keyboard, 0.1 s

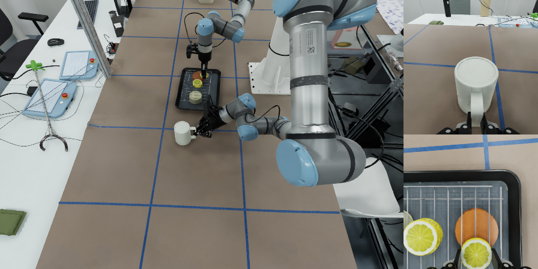R 15 954 1083, 0 100 0, 10 0 99, 50. L -29 949 661, -73 69 -3, -5 0 100, 17. Camera 1008, 0 83 56, 100 0 0

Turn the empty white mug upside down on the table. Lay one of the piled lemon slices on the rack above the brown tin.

R> x18 L> x17
